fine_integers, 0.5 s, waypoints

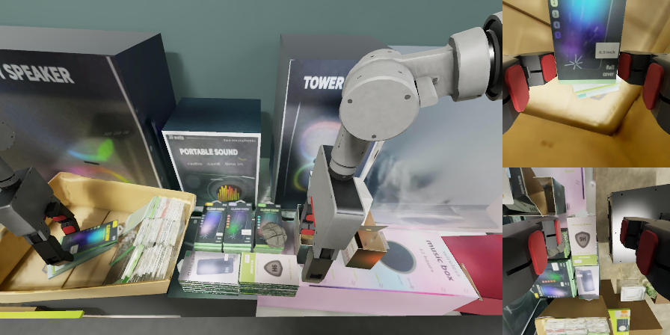R 407 -162 259, 0 0 -100, -99 13 0, 106. L 526 625 74, -6 -3 -100, -94 -34 7, 84. Base. Camera 133 1 803, 74 -2 -67, -1 -100 2
40664,-16202,25867,20757,-23562,-14,10600,52553,62458,7406,25206,-17699,-461,8382,0,0,0

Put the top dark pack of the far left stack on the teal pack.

40646,-16210,25846,20756,-23565,-14,10600,51875,63043,7275,25698,-17371,-414,6954,-5,0,1
